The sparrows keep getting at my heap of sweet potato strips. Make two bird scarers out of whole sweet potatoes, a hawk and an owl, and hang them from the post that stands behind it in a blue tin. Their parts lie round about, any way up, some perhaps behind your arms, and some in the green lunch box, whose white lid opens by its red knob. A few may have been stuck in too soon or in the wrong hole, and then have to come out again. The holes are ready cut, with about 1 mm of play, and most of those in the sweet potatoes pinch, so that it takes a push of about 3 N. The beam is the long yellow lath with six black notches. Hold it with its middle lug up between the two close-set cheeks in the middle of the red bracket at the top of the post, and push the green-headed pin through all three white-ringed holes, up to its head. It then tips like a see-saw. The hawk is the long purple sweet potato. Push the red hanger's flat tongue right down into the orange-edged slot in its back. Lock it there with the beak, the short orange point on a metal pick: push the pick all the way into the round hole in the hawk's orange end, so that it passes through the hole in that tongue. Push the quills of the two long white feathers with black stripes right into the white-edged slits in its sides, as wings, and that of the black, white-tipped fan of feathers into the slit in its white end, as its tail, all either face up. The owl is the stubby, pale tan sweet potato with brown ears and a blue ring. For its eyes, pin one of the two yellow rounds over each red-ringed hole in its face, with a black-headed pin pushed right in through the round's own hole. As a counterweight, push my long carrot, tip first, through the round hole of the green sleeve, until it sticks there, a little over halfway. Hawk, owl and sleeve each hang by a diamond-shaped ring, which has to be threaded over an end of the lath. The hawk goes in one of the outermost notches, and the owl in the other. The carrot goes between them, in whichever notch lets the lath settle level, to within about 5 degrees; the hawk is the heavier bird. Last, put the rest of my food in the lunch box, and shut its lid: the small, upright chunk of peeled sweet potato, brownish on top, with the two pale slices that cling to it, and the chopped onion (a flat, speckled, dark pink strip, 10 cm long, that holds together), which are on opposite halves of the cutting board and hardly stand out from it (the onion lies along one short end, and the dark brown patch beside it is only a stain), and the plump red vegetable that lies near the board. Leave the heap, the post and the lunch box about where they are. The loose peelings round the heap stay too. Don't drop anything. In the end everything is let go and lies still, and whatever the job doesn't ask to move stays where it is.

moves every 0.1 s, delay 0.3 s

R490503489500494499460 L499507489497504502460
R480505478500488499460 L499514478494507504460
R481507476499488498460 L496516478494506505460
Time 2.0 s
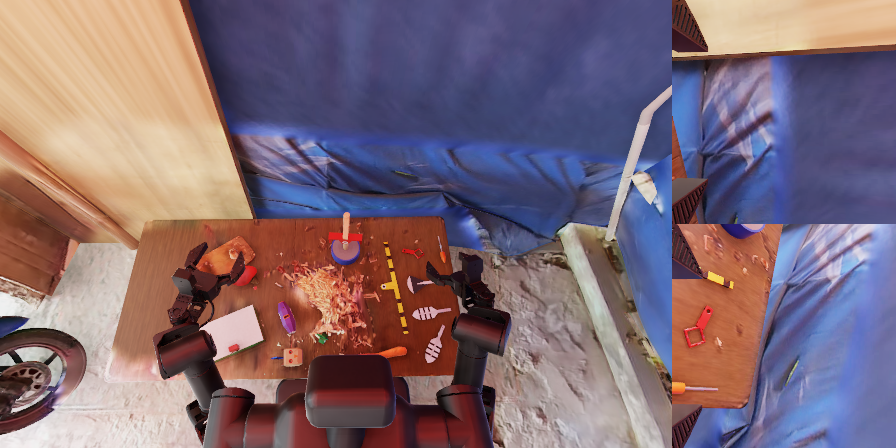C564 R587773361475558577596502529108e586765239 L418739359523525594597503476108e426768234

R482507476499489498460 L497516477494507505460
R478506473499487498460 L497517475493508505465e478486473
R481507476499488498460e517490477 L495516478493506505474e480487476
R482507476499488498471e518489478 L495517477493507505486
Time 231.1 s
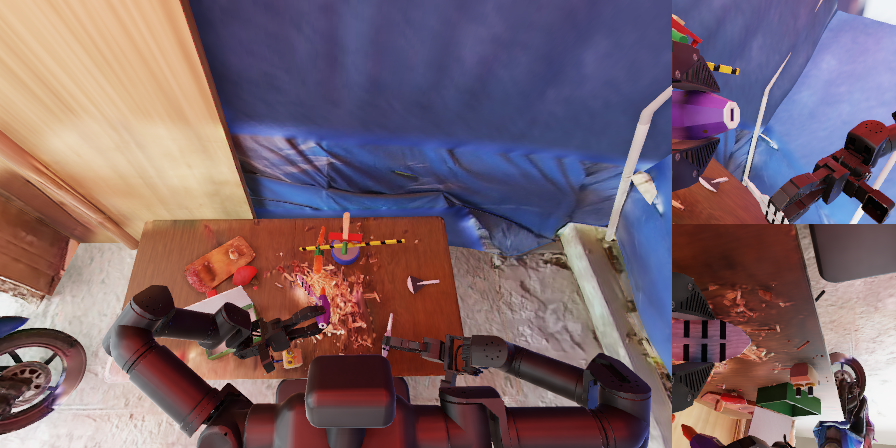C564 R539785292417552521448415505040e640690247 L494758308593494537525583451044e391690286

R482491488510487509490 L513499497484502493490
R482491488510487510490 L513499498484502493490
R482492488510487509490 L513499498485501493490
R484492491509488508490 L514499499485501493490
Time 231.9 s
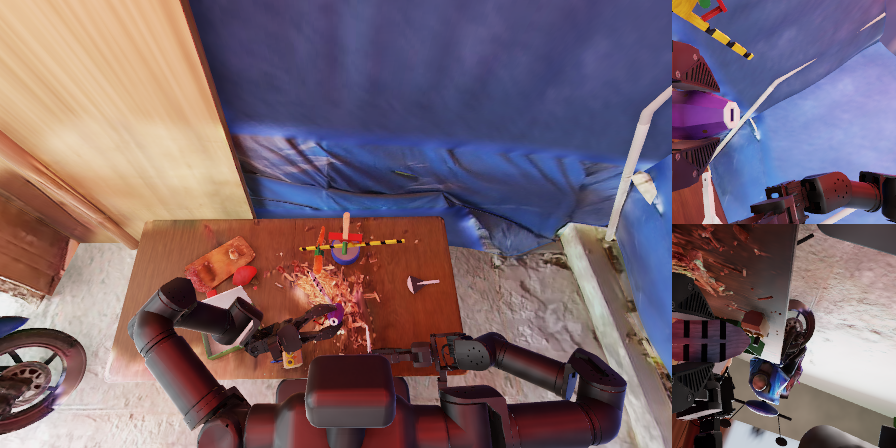C564 R525779281404528497475410466040e638704250 L504757308593494537535549420044e399698294

R498497504 L512499502497500498490
R498497506 L514499504
R498497507 L514498504
R498497506 L511499503
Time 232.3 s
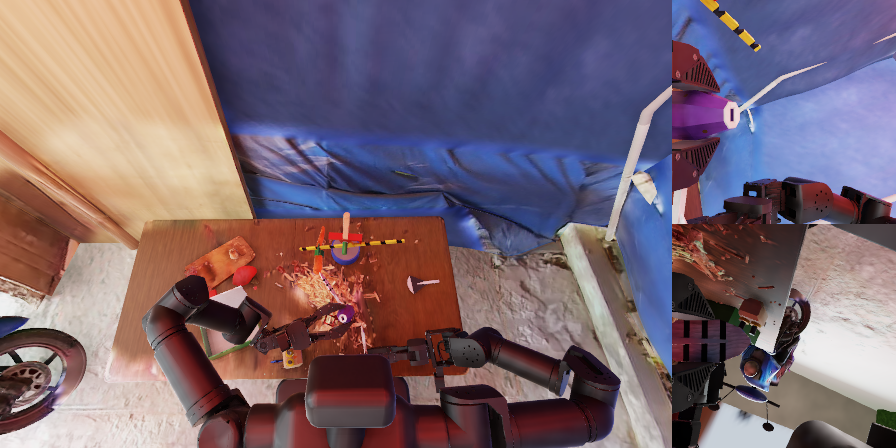C564 R522778281403525493480410460040e638707252 L511756309593494536536534413044e403702298

R499498505 L509499503498500500490
R499498504 L508500502
R499498504500499501490 L507499501
R498498504 L507499501
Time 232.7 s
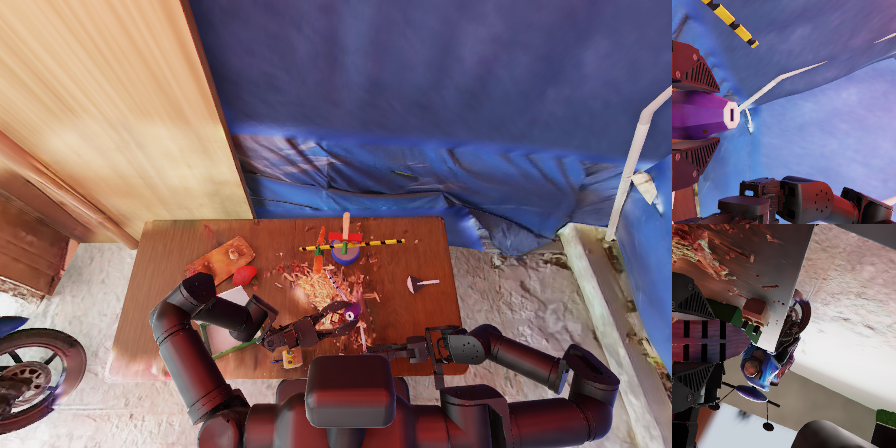C564 R522777283403525493480410460040e637707252 L516756310593494536536533413044e406702300

R498498505 L506499501
R499498503 L505500501
R500499502 L503500500
hold
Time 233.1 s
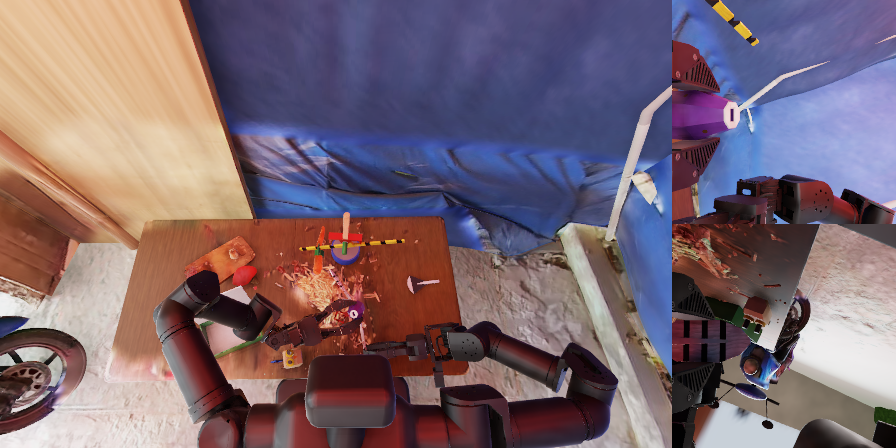C564 R521776284403524492481410460040e637708253 L518756311593494536536533413044e408702301

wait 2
R500499504501501499490
R500498506
R501496507502500498490
R501497506
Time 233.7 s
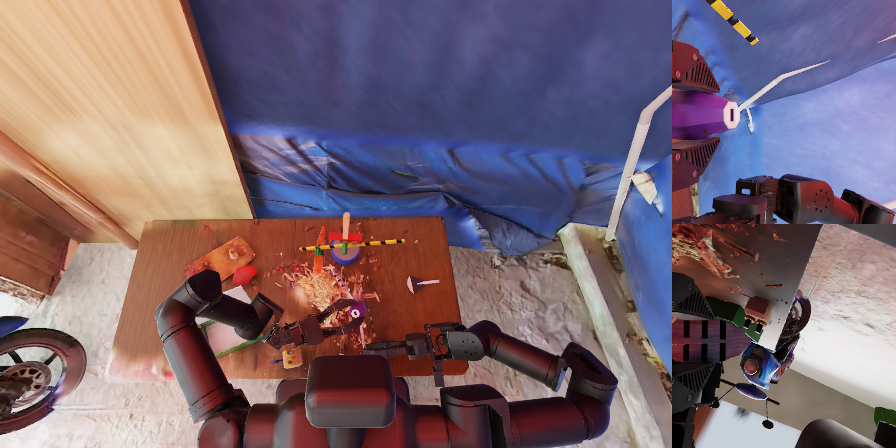C564 R521776285403525492480410460040e637708253 L519756312593494536536533413044e409702301

R500497505
R499498504
R499499504
R499498504
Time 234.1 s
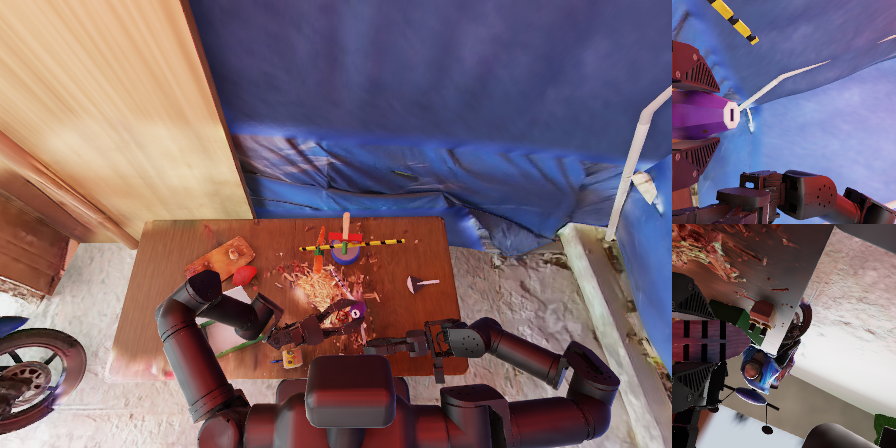C564 R522775287404527493479411459040e637708253 L519756311593494536536532413044e409703301

R499498504
R499498504
R498498505
R498497507
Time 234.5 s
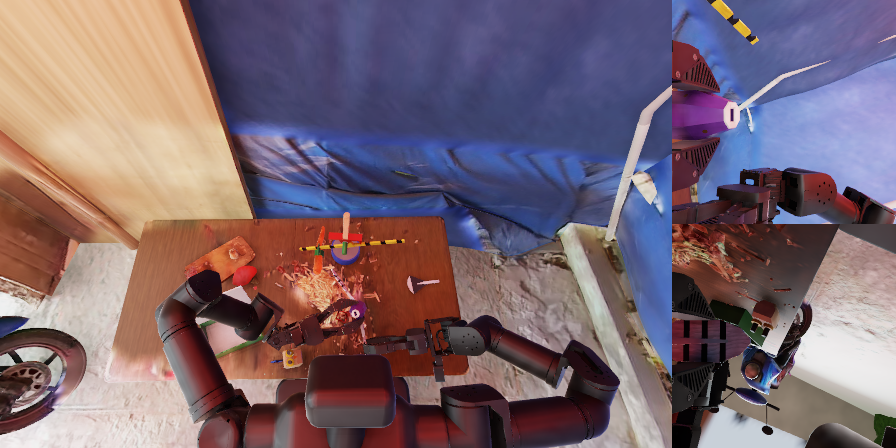C564 R522775288404527493478411459040e637708254 L519756311593494536536532413044e409703301

R498497507
R499497507
R498497507
R498498506
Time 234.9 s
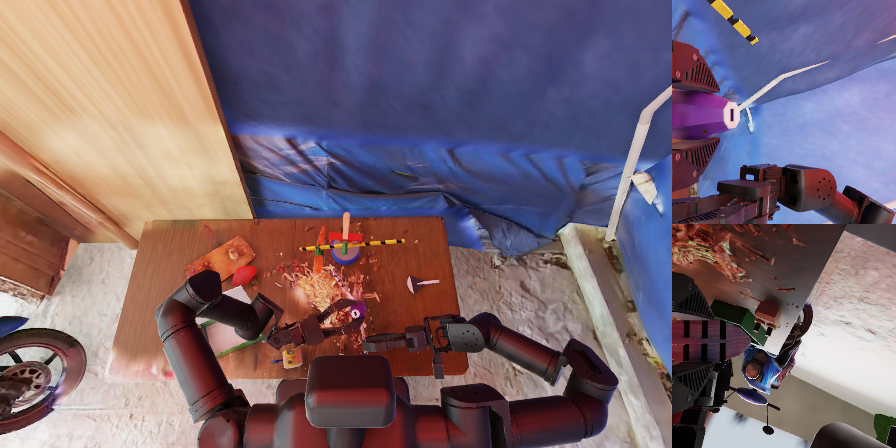C564 R521774290404527492478411459040e637709255 L519756311593494536536532413044e409703301

R499498505
R499498504
R499498505
R499498505
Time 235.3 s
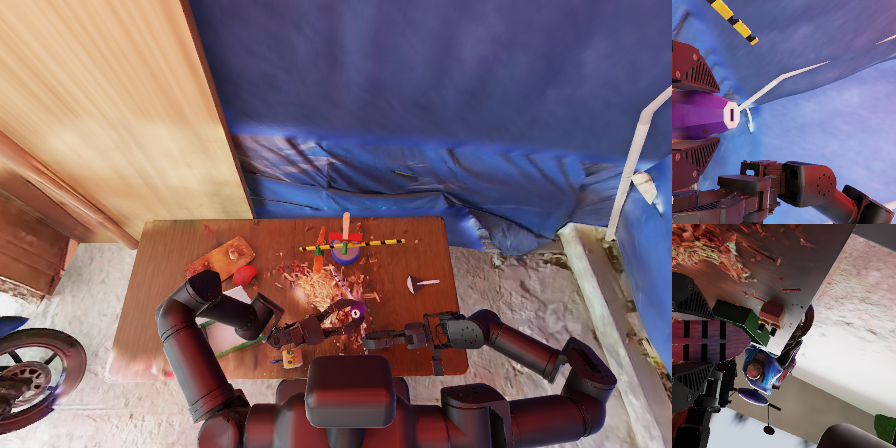C564 R521773292404527493478411459040e636709255 L520756312593494536536532413044e409703301

R499498506
R498497507
R498497507
R499497506
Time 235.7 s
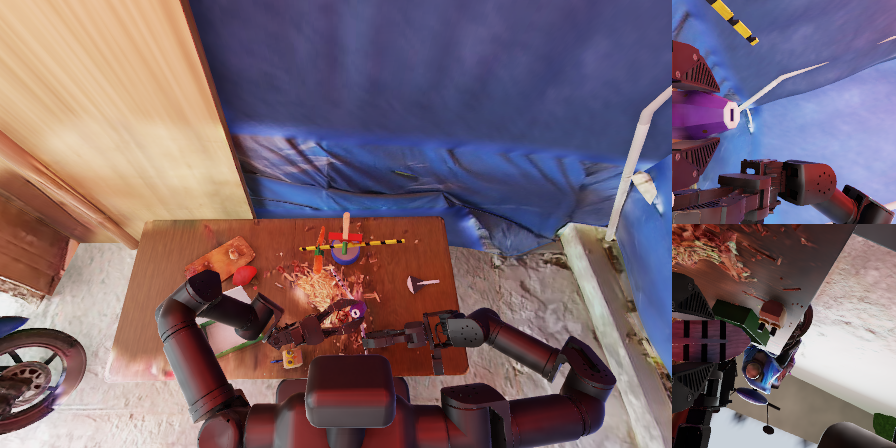C564 R521773292404527492479411459040e636710256 L519756312593494537537532413044e409703301

R499497506 L501500498
R499497506 L501500498
R499497506 L501500498
R499497506 L501500498
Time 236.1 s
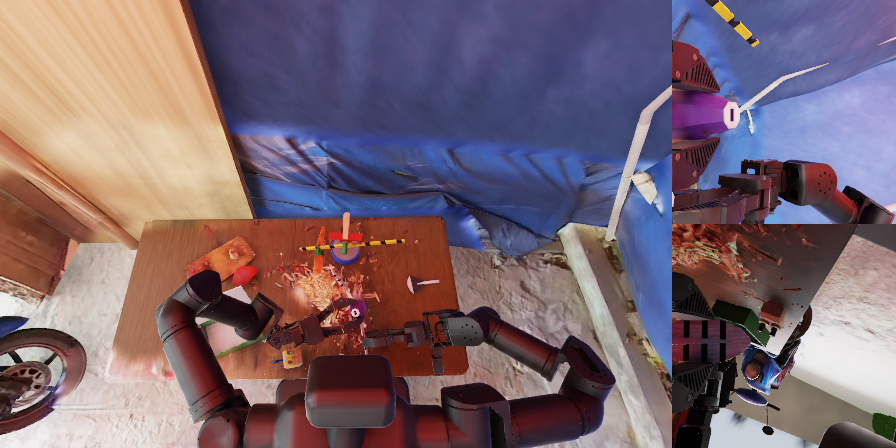C564 R521773293404527492478411459040e636710256 L519756312593494537537532413044e409703301

R499497505 L501500498
R499497505 L501500497
R499497505 L501500497
R499497505 L501500497
R499498504 L501500497
R500498502 L501500497
R500498502501501500514 L501500497
R500498502500500500512 L501500497
R499499503500500500511 L500501498
L499500502
L499500502
L499500502
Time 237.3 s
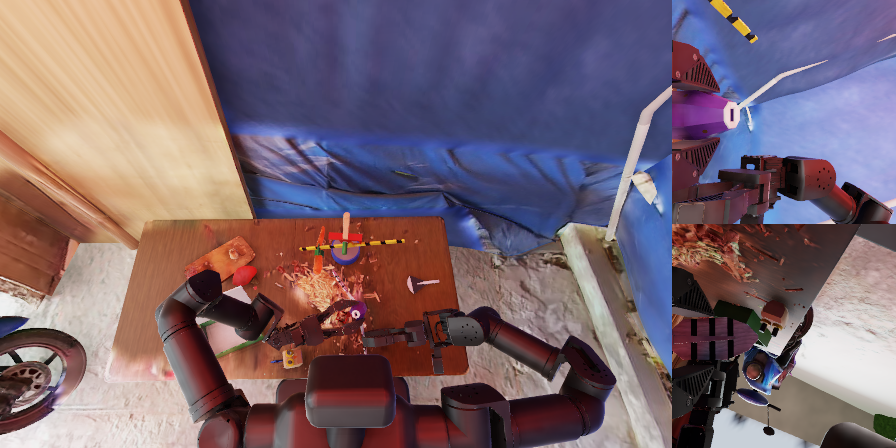C564 R521772293404527492478411459049e636710256 L520756311593494536536532412044e409703302

L499500502
L499500502
R513497503499501500500 L500500502
R527494506499503499500
R530501512496507495474
R525505515493510493474
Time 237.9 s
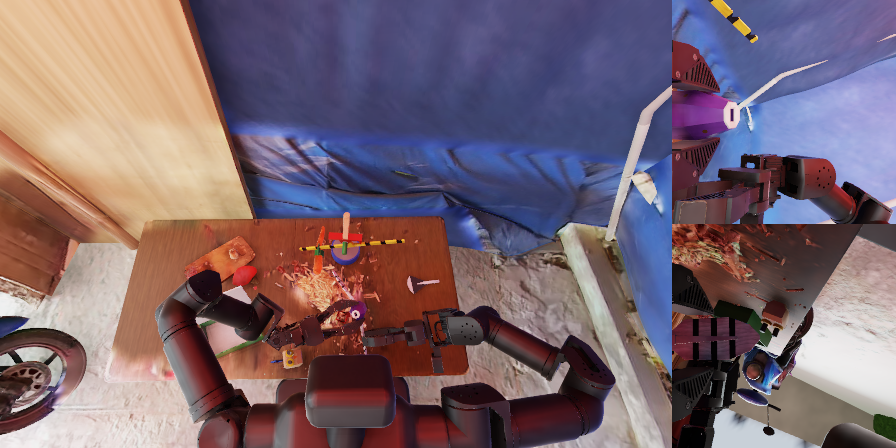C564 R521772293404527492479411459051e636709256 L520756311593494536536532412044e409703302

R521508516491512492480
R521510518491514491492
R520511517491514491500
R520511516491513491500
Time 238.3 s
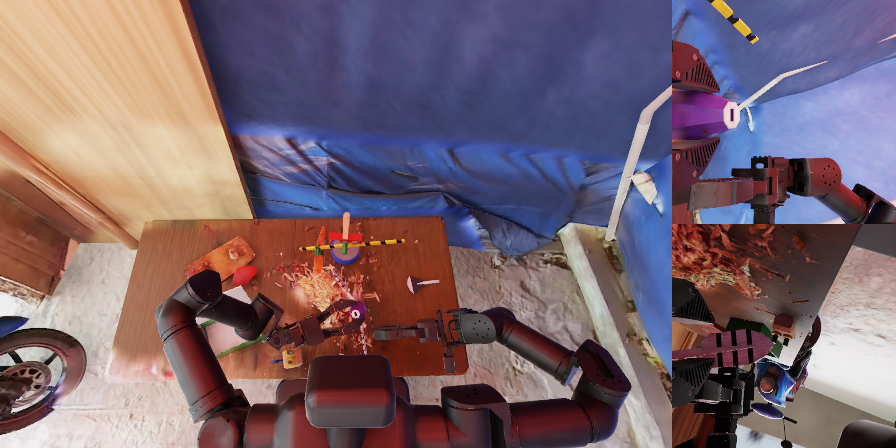C564 R531772298405532500469410469031e638702253 L520756311593494536536532412044e409703302

R520511516490513491500
R520511517490514491500
R520510517491514492500
R520510517491514492500
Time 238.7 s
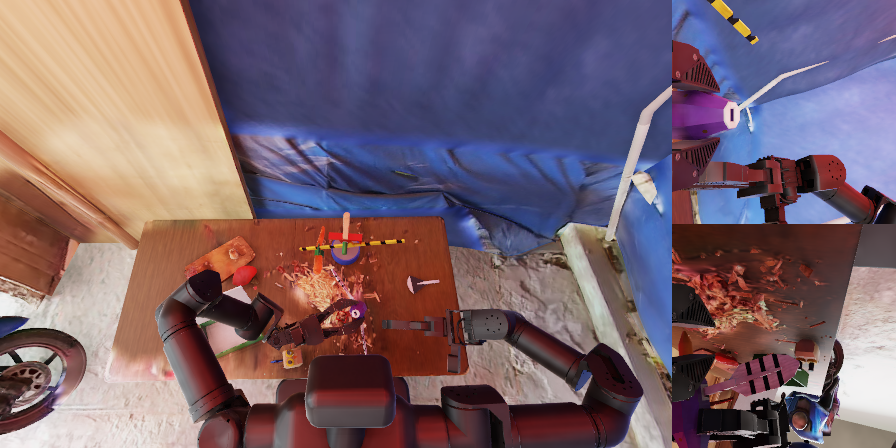C564 R539776306411544513454412489026e639696250 L520756311593494536536532413044e409703302

R520511516490514491500
R519511517490514491500
R519509517491513492500
R518508517491513492500
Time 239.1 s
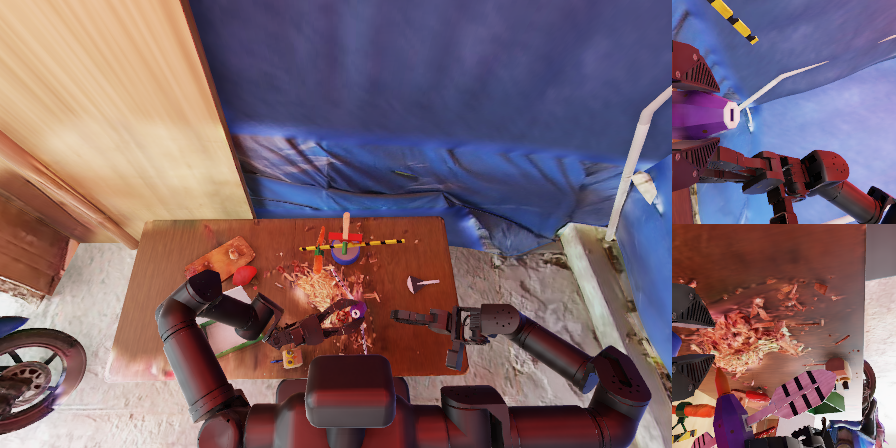C564 R547780313421557523444418512026e640693249 L520756311593494536536532413044e409703302

R519509518491514491500
R518508518491514491500
R518508517491513492500
R518508518491513492500
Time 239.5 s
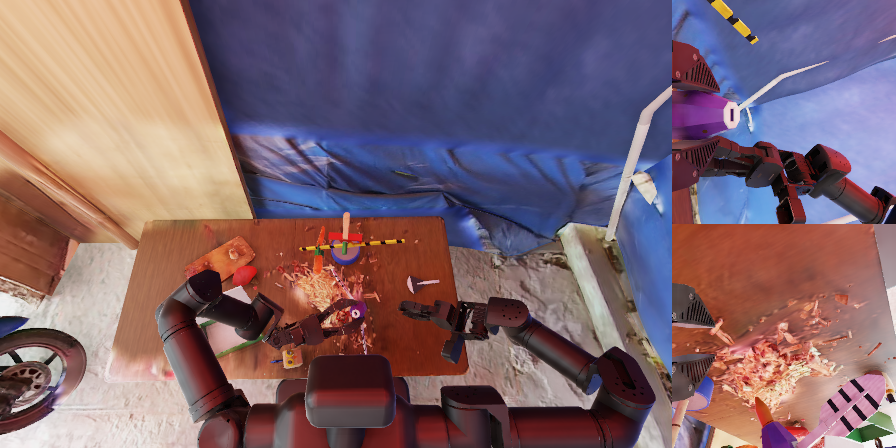C564 R555784320434569528440428535026e640691248 L520756311593494536536532413044e409703302

R517508519491514492500
R516507519491514492500
R515507517491513492500
R515507518492513492500
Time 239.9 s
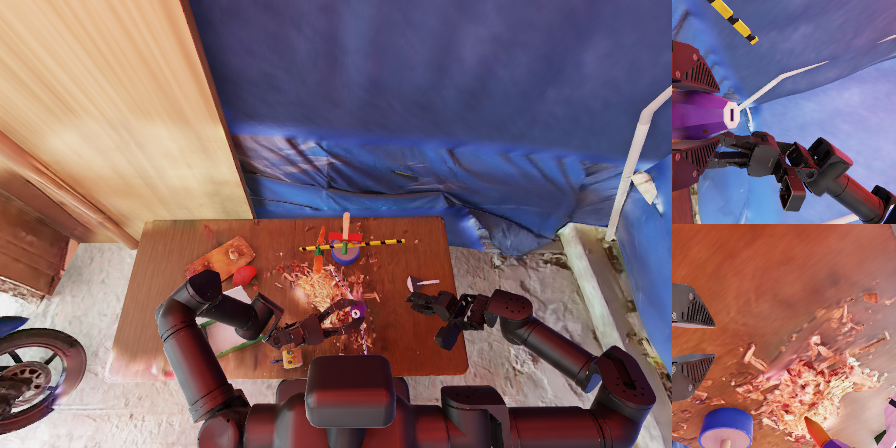C564 R563788326449581529441443557026e639692249 L520756311593494536536532413044e409703302

R515507519492514492500
R515507518491514493500
R515507519491513493500
R516507520492513492500
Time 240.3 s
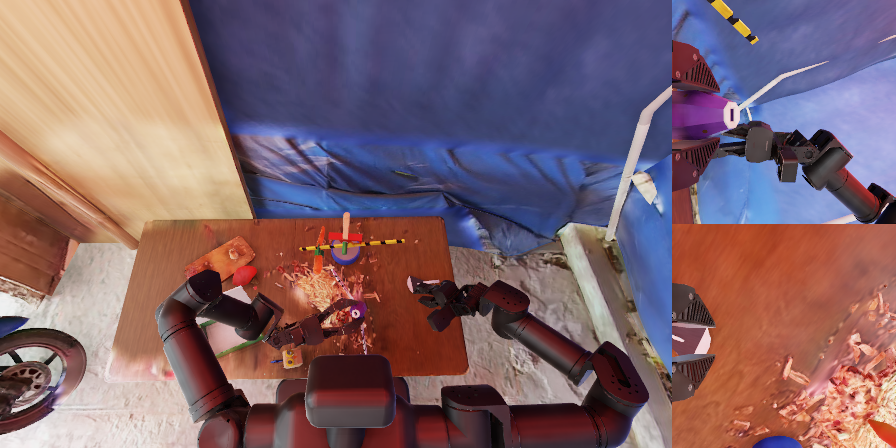C564 R571792333465590526448459575026e639696252 L520756311593494536536532413044e409703302

R515507520492514492500
R515507520492514492500
R514506519492513493500
R511505517494510495500e486526516
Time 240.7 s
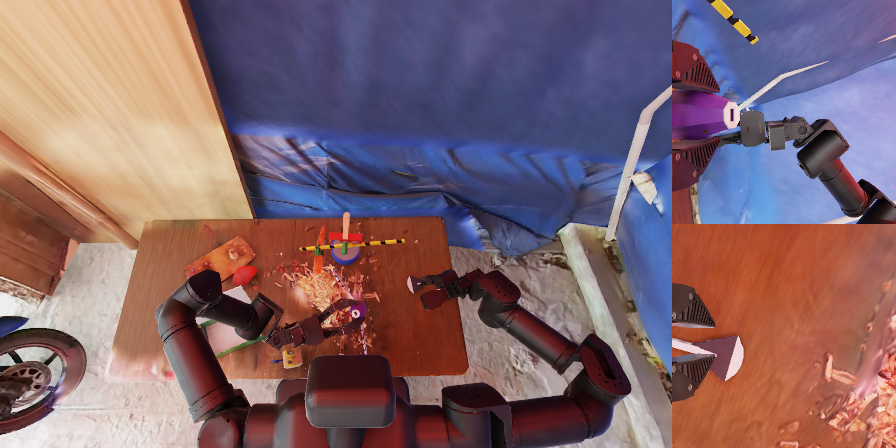C564 R579796339480597517461476589026e637705257 L520756311593494536536532413044e409703302

R509505514495508496500e488521513
R505504507497505498500
R504502506498504498500
R507503505497505497500
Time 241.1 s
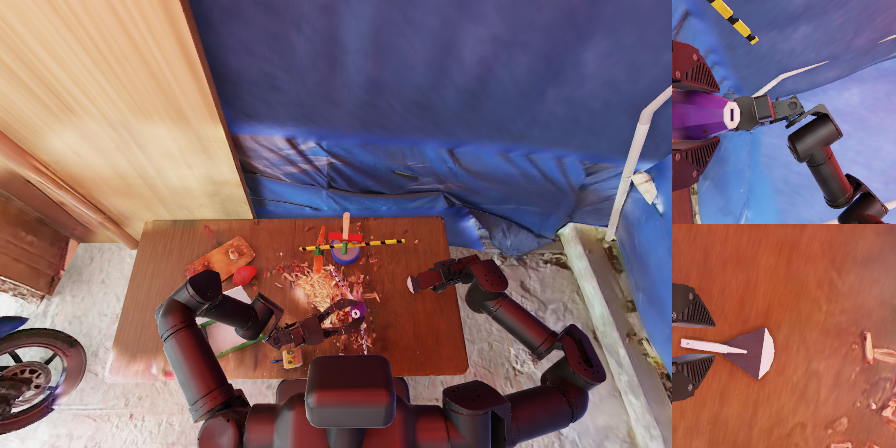C564 R585798346492599509474490596026e632714264 L520756311593494536536532413044e409703302

R505504505497505497500
R505504505498504497500
R504504504498503497500
R505503504497503498500
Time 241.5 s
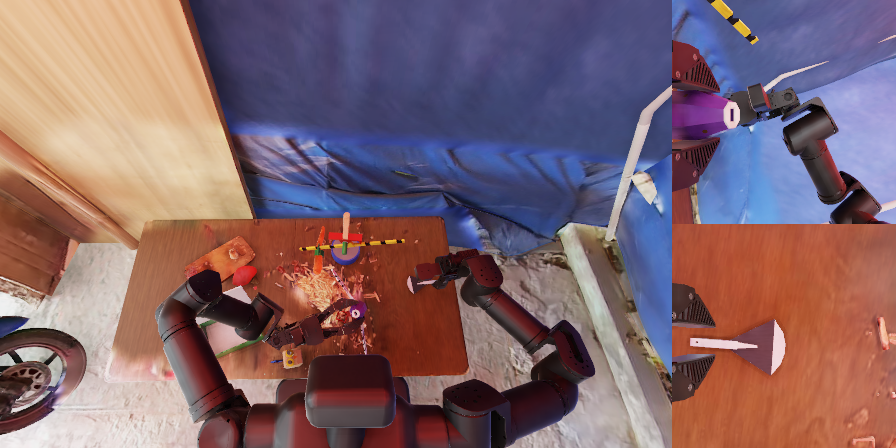C564 R588799348495600505481494598026e630718267 L520756311593494536536532413044e409703302

R504503504497504498500
R504502503499502498500
R500502501
hold
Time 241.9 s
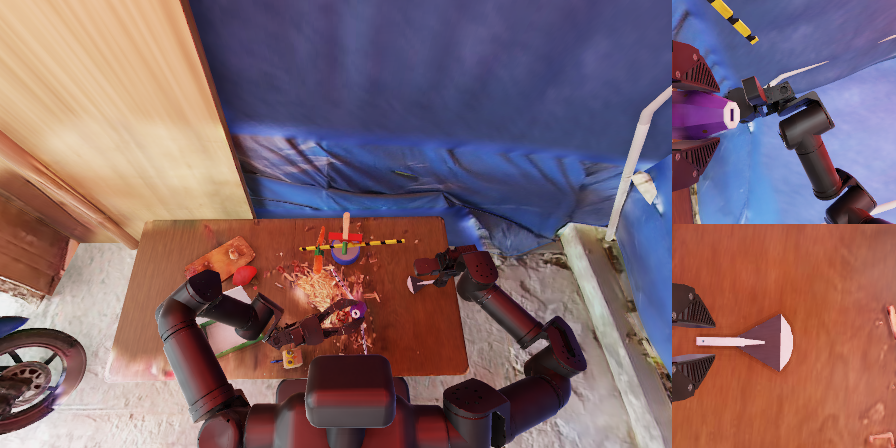C564 R589800350499600501486499599026e627720270 L520756311593494536536532413044e409703302

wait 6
R499503500
R498505499
R498506499
R498507499
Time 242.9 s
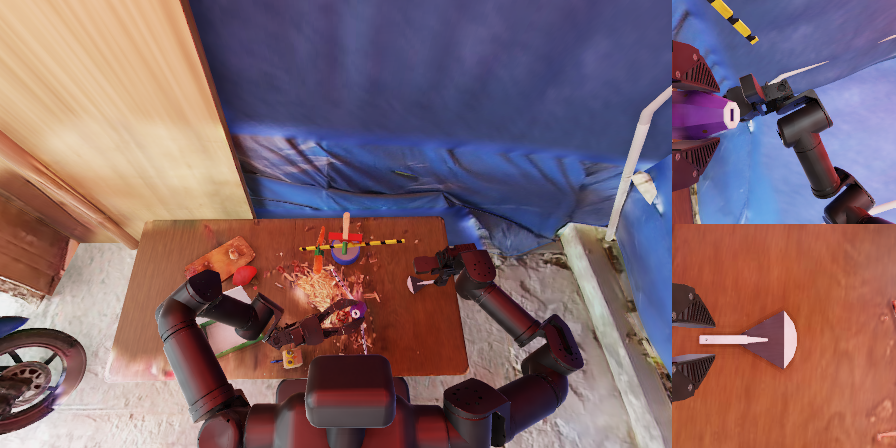C564 R590801350500600501486499599026e627721271 L520756311593494536536532413044e409703302

R498507499
R498507498
R498507498
R498507498
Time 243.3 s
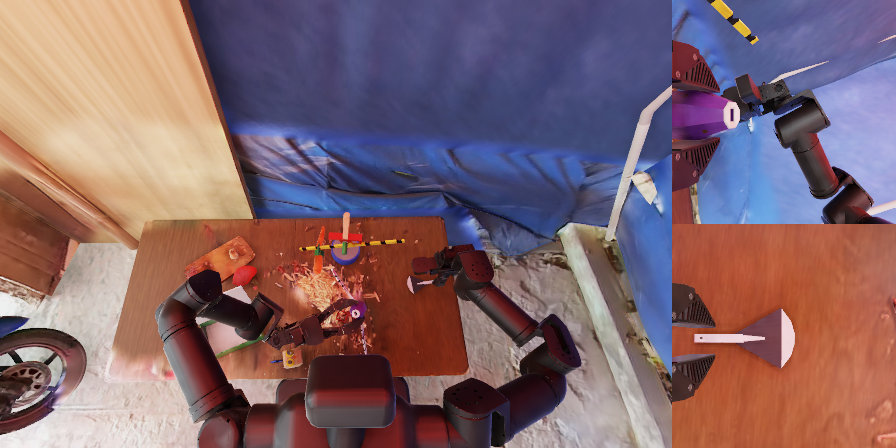C564 R589803351500600501486499599026e626722272 L520756311593494536536532413044e409703302

R498507498499501500500
R498507499
R498507499
R499507499
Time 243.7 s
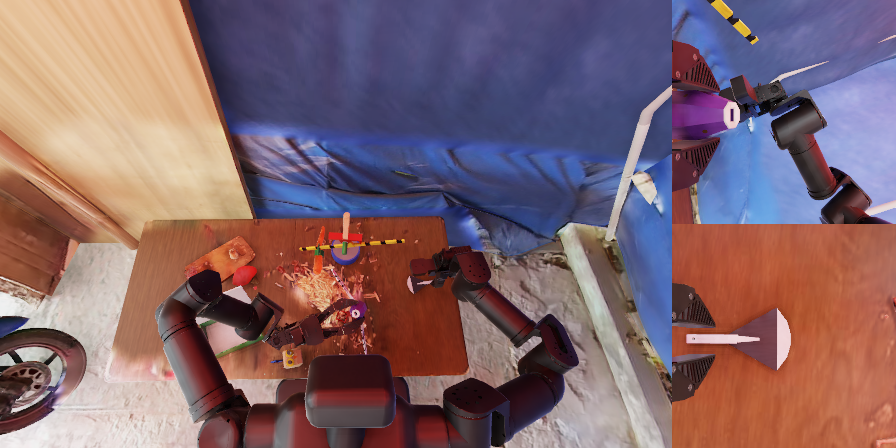C564 R588805350500600501486499599026e625723272 L520756311593494536536532413044e409703302

R500507499
R499508498
R499507498
R500507498
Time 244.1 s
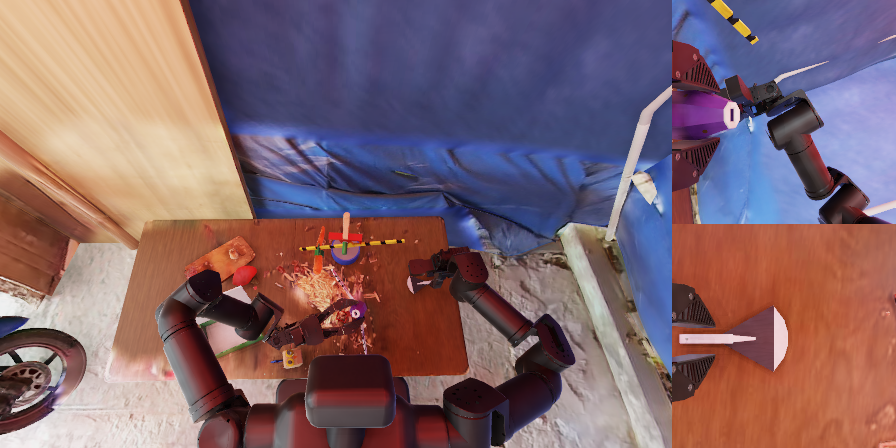C564 R587808350500600500487500599026e624724272 L520756311593494536536532413044e409703302

R500507499
R500508499
R500506499
R501504499
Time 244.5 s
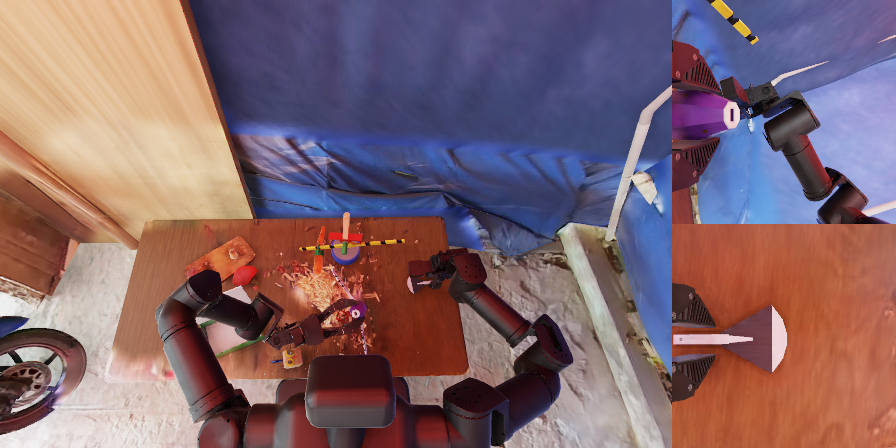C564 R587810350500600500487500599026e624725272 L520756311593494536536532413044e409703302

R500503499
R500503499
R500503499
R500503499
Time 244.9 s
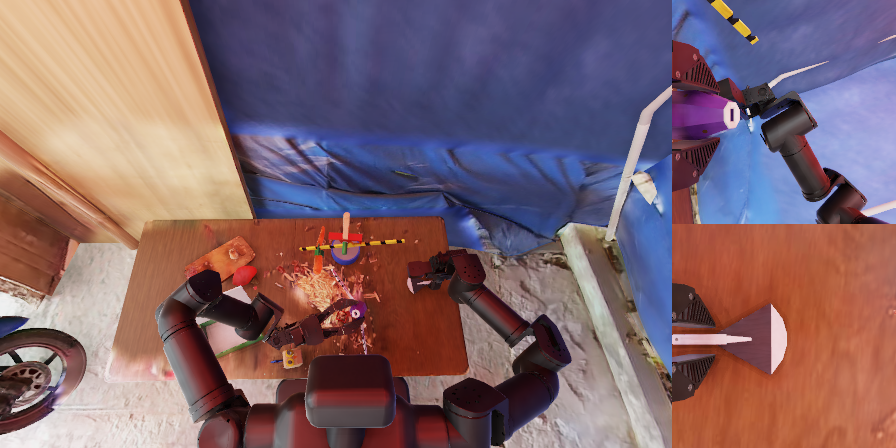C564 R587812350500600500487500599026e623726272 L520756311593494536536532413044e409703302

R500503499
R500503499
R500503499
R500503499
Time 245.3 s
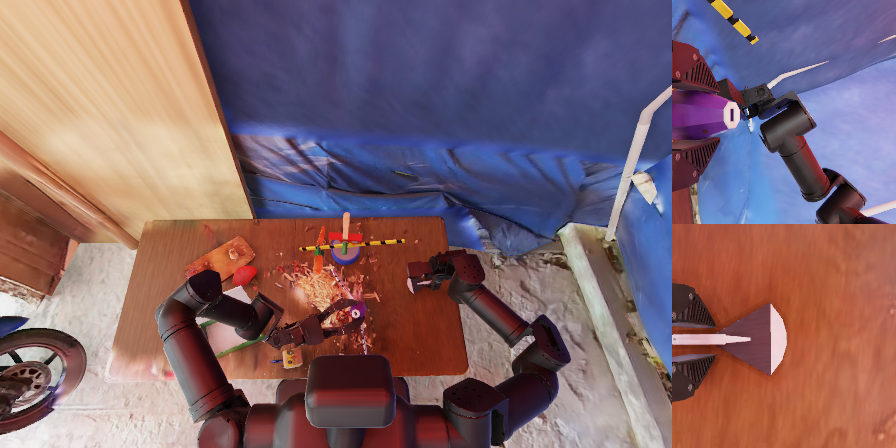C564 R587813350500600500487500599026e623726272 L520756311593494536536532413044e409703302

R500503499
R500500500
hold
R500499500
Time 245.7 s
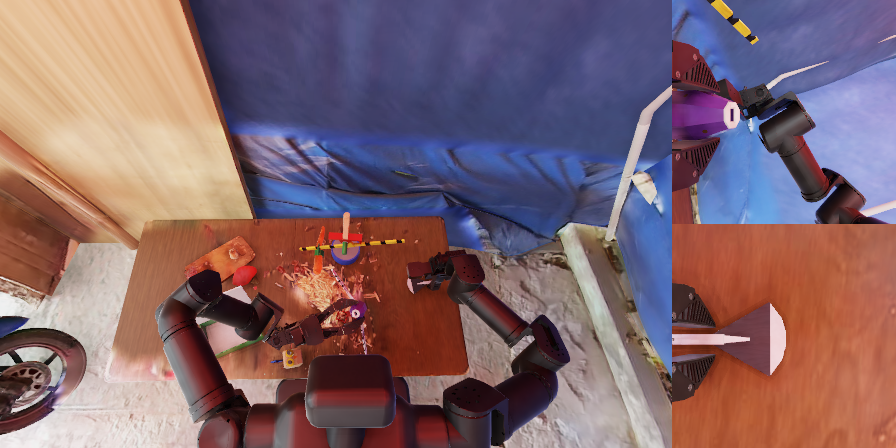C564 R587813350500600500487500599026e623726272 L520756311593494536536532413044e409703302

hold
R500499499500500500474
R500499499500500500474
R501499499500500500482
R502500500500500500490
R501500500500500500490
R501500500500500500490
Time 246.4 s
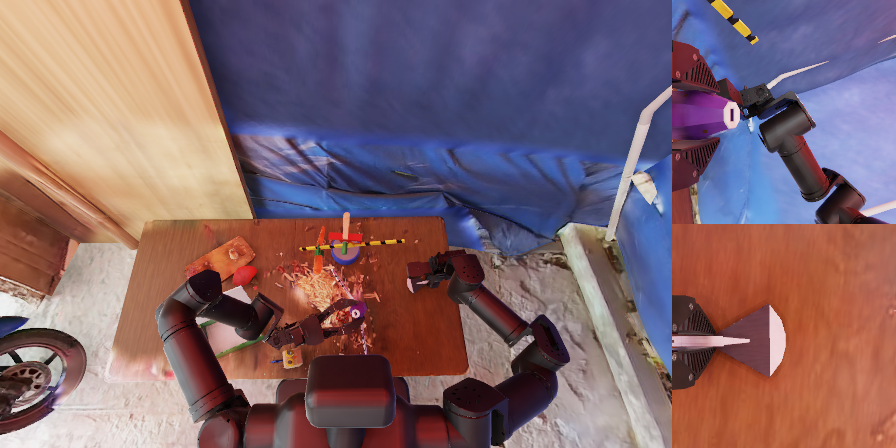C564 R587813350500600500487500599011e623726273 L520756311593494536536532413044e409703302

hold
R499486498 L490506493501502502490
R497472497500500501490 L481513485502505505490
R489466494501499505490 L477515485501505507490
R483468490501499509490 L479512488501504506490
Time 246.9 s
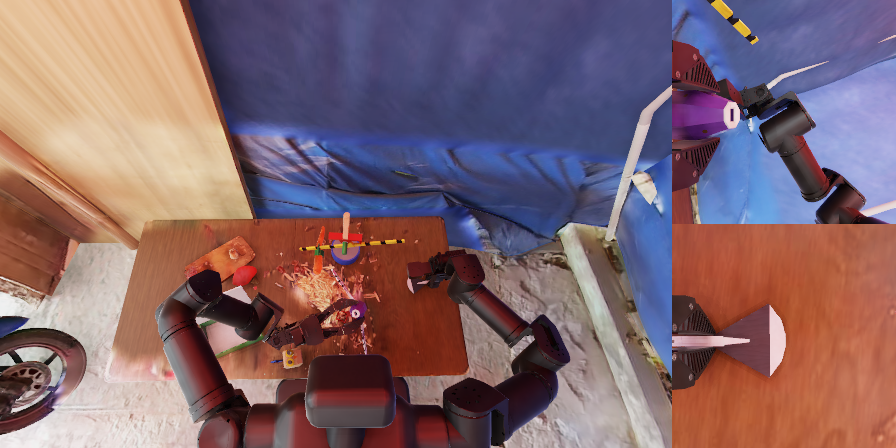C564 R587813350500600500487500599011e624726272 L519756311593494536536533412044e409702301

R485476488501498508490 L484508490501503505490
R485478487501498508490 L486509490501502504490
R480477483501498509490 L485508489502503504490e488496491
R479475483501498510490 L484510488502503505490e487495490
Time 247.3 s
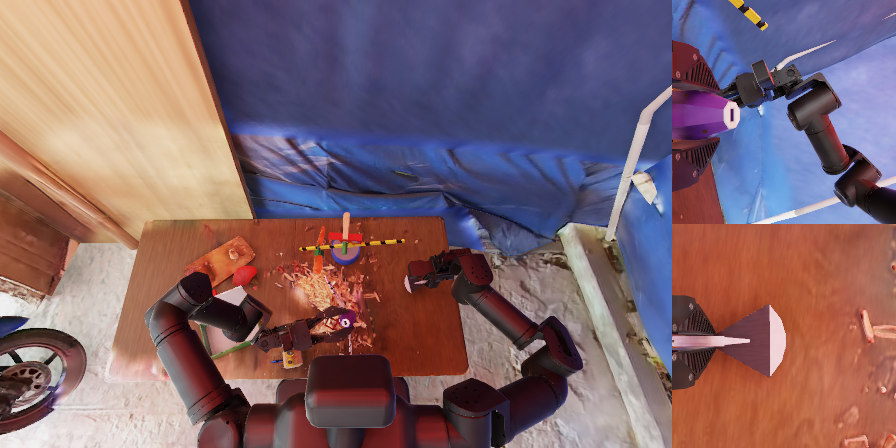C564 R581801347492600501485498599011e627721269 L511762305596501529527537411044e405700299

R488485489501498506490 L490505495501501503490
R488485489501498506490 L490505494500502503490
R480481484500498509490 L487508490501503504490
R478477482501497510490 L483510489502503505490
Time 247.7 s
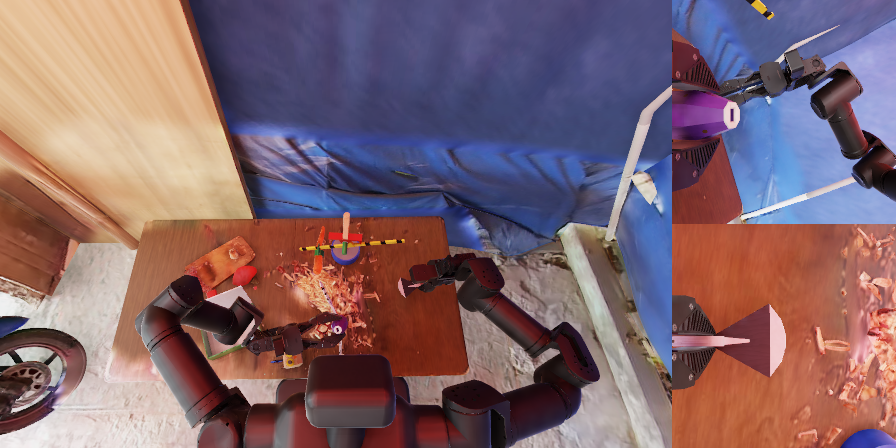C564 R573793341479598502483495598011e631717265 L506765301596506526522540411044e401698296

R488486489501498506490 L489506494501502503490
R487486488500498506490 L496501499
R480482484500498509490
R477478481501497511490
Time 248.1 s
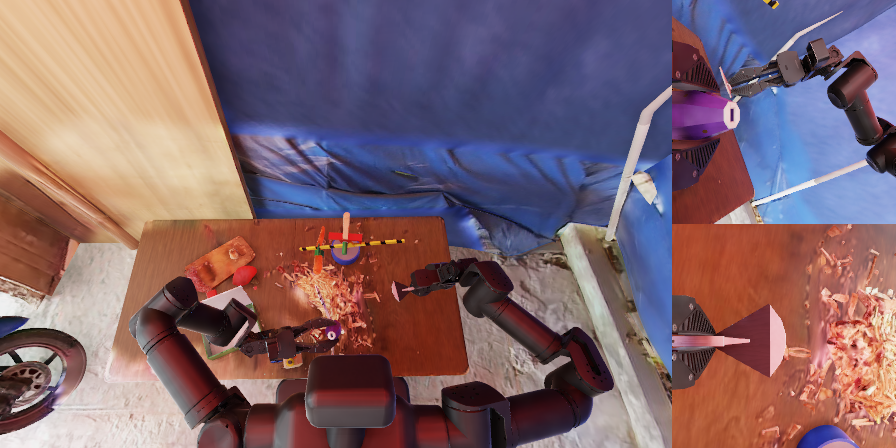C564 R566786336468595502480491598011e634712261 L501768298597511522516543411044e399697295

R487487488501498506490
R487489487500498506490
R479484483500498510490
R477481480501497511490
